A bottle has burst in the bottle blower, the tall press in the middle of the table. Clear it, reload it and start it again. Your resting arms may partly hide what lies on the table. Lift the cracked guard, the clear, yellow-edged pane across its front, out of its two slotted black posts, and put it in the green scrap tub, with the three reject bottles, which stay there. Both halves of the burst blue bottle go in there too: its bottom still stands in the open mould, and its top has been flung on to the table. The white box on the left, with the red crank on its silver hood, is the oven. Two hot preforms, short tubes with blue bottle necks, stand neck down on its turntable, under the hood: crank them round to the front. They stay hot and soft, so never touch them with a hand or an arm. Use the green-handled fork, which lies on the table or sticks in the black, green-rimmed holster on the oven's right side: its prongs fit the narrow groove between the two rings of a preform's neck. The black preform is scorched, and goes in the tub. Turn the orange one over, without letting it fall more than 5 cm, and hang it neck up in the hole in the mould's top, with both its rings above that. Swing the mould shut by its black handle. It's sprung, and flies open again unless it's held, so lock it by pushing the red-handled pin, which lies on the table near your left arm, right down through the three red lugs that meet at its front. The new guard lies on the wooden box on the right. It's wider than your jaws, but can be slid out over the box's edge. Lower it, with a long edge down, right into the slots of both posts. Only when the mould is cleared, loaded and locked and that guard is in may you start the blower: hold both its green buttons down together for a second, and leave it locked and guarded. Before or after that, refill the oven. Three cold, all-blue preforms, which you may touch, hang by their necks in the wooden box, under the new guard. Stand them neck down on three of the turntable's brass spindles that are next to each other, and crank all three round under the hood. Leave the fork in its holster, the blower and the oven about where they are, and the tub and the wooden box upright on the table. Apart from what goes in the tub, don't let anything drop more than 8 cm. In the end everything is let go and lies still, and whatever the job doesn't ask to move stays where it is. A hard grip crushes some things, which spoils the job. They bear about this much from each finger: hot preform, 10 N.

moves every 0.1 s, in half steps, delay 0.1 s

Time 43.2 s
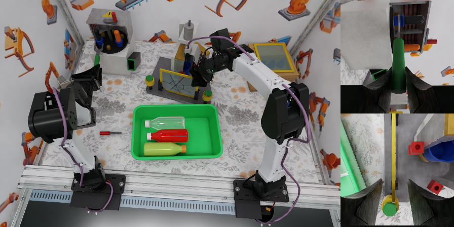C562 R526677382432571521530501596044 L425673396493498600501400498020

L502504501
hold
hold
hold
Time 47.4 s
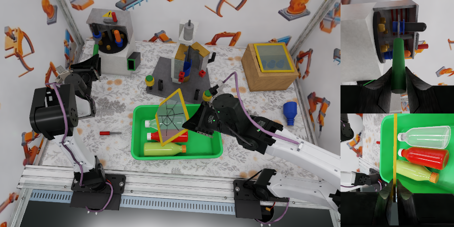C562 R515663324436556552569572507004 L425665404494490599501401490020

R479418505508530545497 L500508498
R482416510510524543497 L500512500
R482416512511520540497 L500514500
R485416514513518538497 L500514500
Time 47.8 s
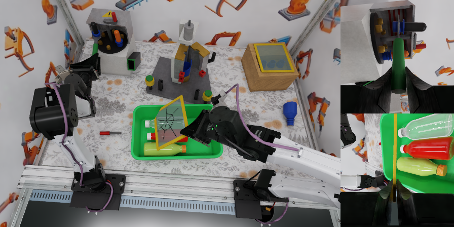C562 R514665320438556555564577495004 L425664404494488599502401488020

R482418512513516538497 L500514500
R482418510512514536497 L500514500
R481420508512512536497 L500512500
R481418508512512536497 L500510502
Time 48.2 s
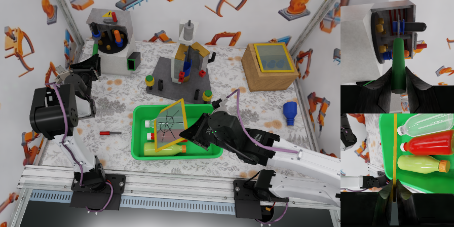C562 R513666318438556556562578492004 L425665404494489599502401489020

R485418514514512534497 L500506500
R486414520516510533497
R487412524518510533497
R487414524517510531497
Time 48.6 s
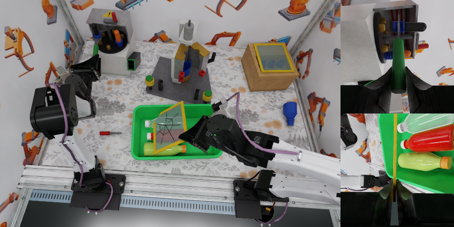C562 R513667316438556555561579489004 L425666404494490599502401490020

R487414524517510531497
R487414524517508531497
R484418520517506529497
R484432518514504524497
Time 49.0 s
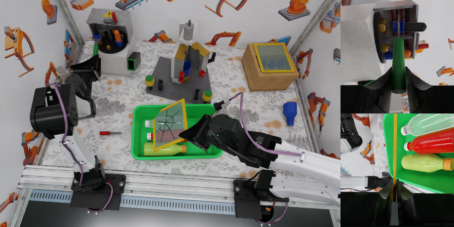C562 R513663317437551558557581490004 L425666404494490599502401490020

R485452514510504516497
R488466509507502511497
R491472506504500509497
R492478502503500505497
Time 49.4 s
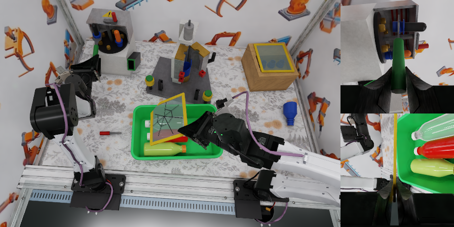C562 R512658319435545562552585493004 L425666404494490599502401490020

R494484501
R496490499
hold
R500504498
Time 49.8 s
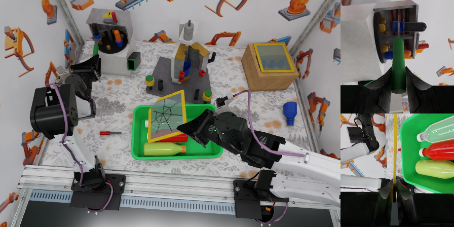C562 R511655320434542563549587494004 L425666404494490599502401490020

R500506498
R500506498
R500506498
R500506498
R502506500
R502506500
R502506500
R502506501
R497508503501500504497 L503502497498504499490
R491510506504500507497 L508502492496508499490
R491538504504500509497 L509500477493512497490
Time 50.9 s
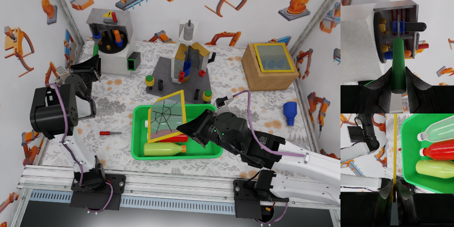C562 R511654320433540563548588495004 L425667403494490599502400490020

R490570502504500509497 L510496465493516497490
R500604498500500500497 L509482459496518499490
R503602495497500495497 L502468463501516498490
R503578495 L503466469503514497490
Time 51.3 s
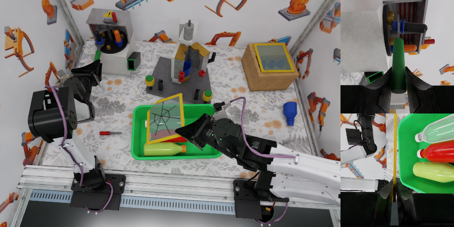C562 R510664320433539563547588495004 L425669399498496600501400496020

R501556498500500500497 L506474472501514498490
R502536500 L508482480500512498490
R503538497 L503478477501510498490
R507542496498500499497 L498474476503508497490
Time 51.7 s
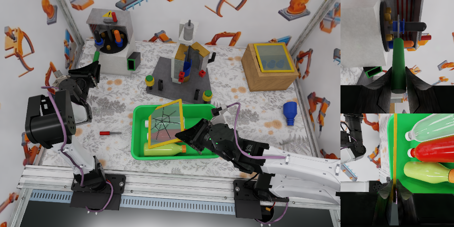C562 R510671320433540563548588495004 L425668396501496600501400496020

R509550496 L496472472503506497490
R511552493497500495497 L497470476503506497490
R511550493497500495497 L497472478503506497490
R509540496 L500476484503508497490
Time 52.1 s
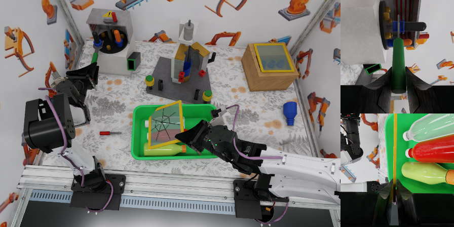C562 R510674320433541563548588494004 L424666393502496600500400496020

R509532496 L498480484503506497490
R509530496 L496478482503504497490
R509530496 L496476481503504497490
R509530494 L496474484506504499490
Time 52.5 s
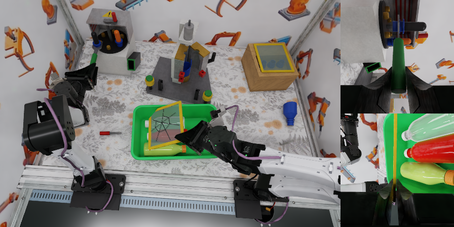C562 R510674320433540563548588494004 L424666392502496600500400496020

R511532493 L499476488506504499490
R509530496 L502480491504506499490
R505518497 L502480491504506499490
R500504500 L503478493504506499490
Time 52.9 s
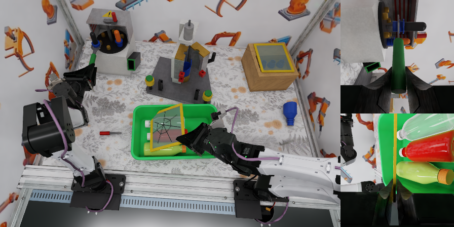C562 R512679319435543562550586493004 L423665391502496600500400496020

R498496500 L503478493504504499490
R500496500 L501480494
L501486498
hold
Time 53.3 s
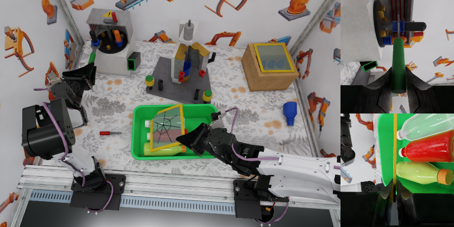C562 R511678319434542562549587494004 L423663390504494600500400494020

hold
hold
hold
hold
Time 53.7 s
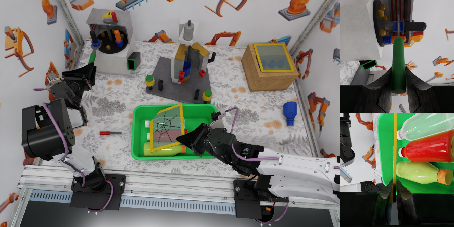C562 R511678319434542562549587494004 L423663390504495600499400495020

hold
hold
R500498500500500500514
hold
hold
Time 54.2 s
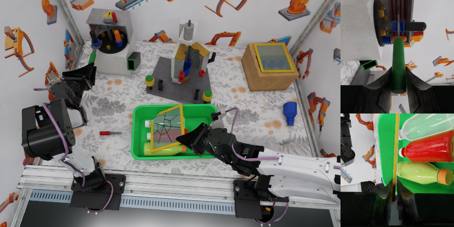C562 R511678319434542562549587494011 L423663390504495600499400495020

R501504498500498498491
R503508497499498496490
R503510497499498494494
R503510495
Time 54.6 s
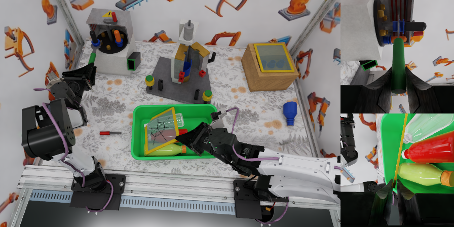C562 R511677319433540563547588494006 L423663390504495600499400495020

R503510495
R503510497
R505512497497500495512
R507514496496500493512
R517518492495500489520
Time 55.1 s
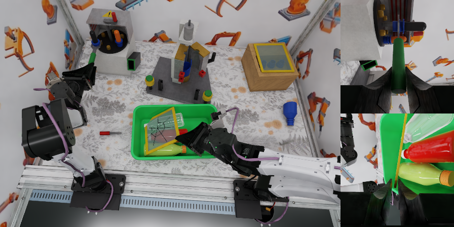C562 R511678319434541563548587494014 L423663390504495600499400495020

R527520492494504485512
R542500478496504484507
R556484469498506484500
R552470484505508485500
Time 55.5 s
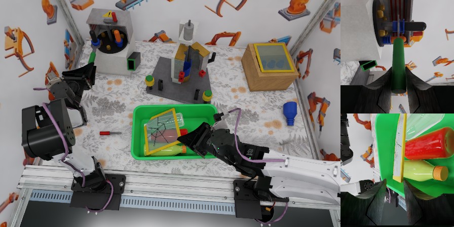C562 R515677317435544562551586493029 L423663390504495600499400495020

R541468509510514481500
R526482549516520470500
R517492574524524462500
R512500563521518466500
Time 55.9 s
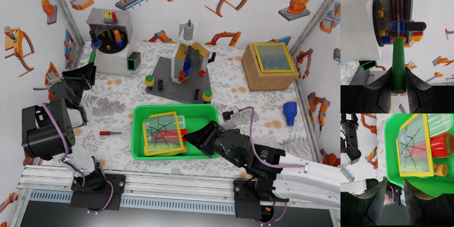C562 R518668317438541567552585497029 L423663390504495600499400495020

R517508572522520462500
R516502578525522459500
R514490595531526456500
R513488602532526454500
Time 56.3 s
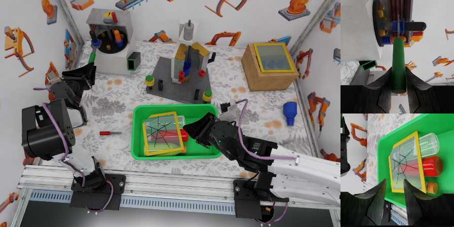C562 R519669327451543576565576499029 L423663390504495600499400495020

R516486603535526455500
R516484603537526455500
R513480602537526455500
R513478602537528455500
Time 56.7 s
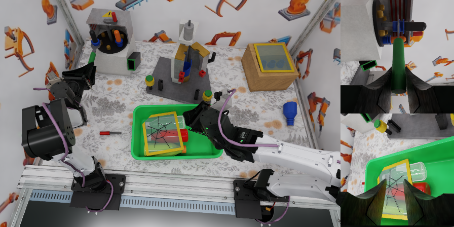C562 R520668342470539587581558502029 L423663390504495600499400495020

R514476604535528457500
R515478601535530457500
R515478601535530457500
R515478599535530457500
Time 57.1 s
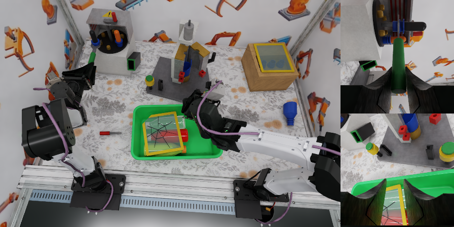C562 R520666356487528595591541501029 L423663390504495600499400495020

R514478597535528457500
R514478595534528459500
R511488594530522460500
R509496590526518461500
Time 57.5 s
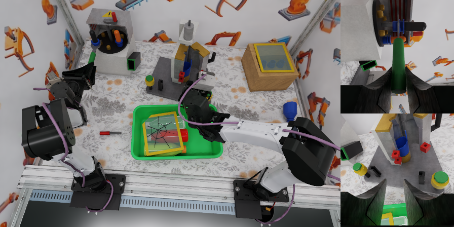C562 R521664368499516599597525497029 L423663390504495600499400495020

R506512589519514465500
R504524587513508468500
R506538587507506476500
R506546581504502483500
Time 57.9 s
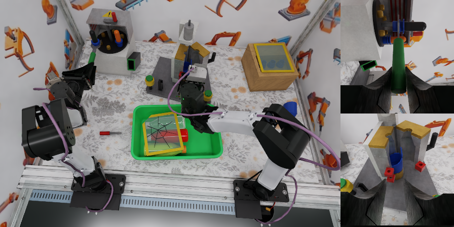C562 R522666381507507600599510492029 L423663390504495600499400495020

R499540560501498487500
R495540550498496490500
R494536545498496492500
R494538545499498494500
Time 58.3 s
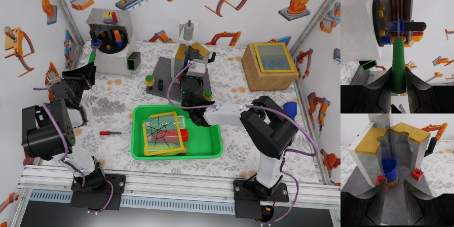C562 R524670390510505599599506490029 L423663390504495600499400495020

R499544541496500493500
R497546533494498493500
R495536524496498493500
R497534521496498493500
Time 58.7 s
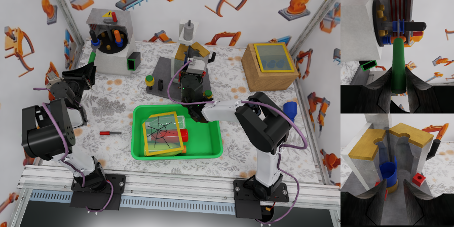C562 R525672395511505599599505489029 L423663390504495600499400495020

R497536523496498493500
R498538527496498493500
R498540527494500493500
R498540527494500493500
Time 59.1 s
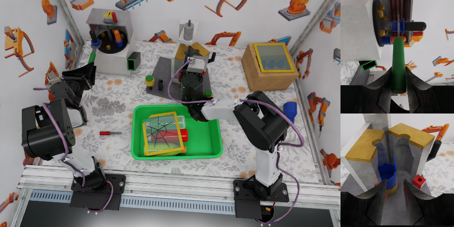C562 R526673397511505599599505488029 L423663390504495600499400495020

R496536519494498493500
R497538515494498493500
R496538511494498493500
R496538511494498493500
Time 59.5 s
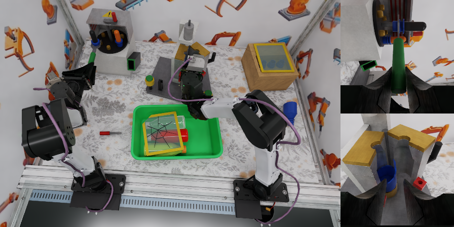C562 R525673398512504599599505488029 L423663390504495600499400495020

R496538511494498493500
R496538511494498493500
R498532509494498493500
R499516504
hold
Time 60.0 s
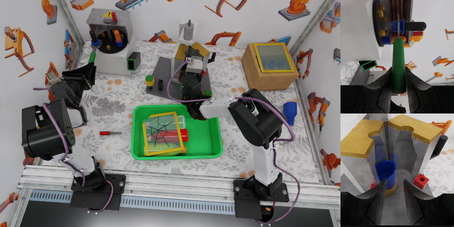C562 R525678399511507599599502489029 L423663390504495600499400495020

R499496502
hold
hold
hold
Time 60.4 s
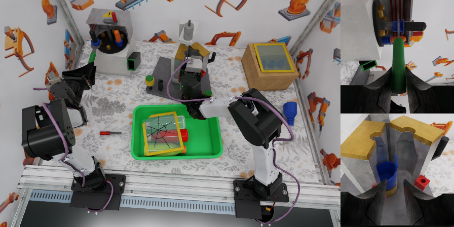C562 R525678400511506599599502489029 L423663390504495600499400495020

hold
R499506502498498500500
R494510508498494499500
R494512518498492499500
R496516526495490497500
R498516535495490497500
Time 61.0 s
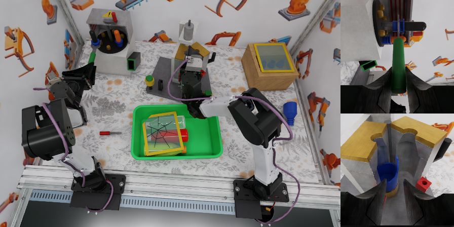C562 R525678402508507599600502492029 L423663390504495600499400495020

R500514537495490495500
R496514526495492495500
R496516519495494495500
R497516515495494495500
